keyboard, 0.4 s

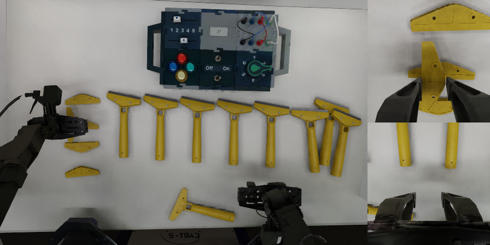R 204 762 -239, 0 100 -1, 100 0 -2, 44. L -342 830 -78, 0 100 1, 100 0 2, 29. Camera 875, -1 100 -8, 100 1 0

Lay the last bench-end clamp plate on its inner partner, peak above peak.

L> d1 w1 q47 x10
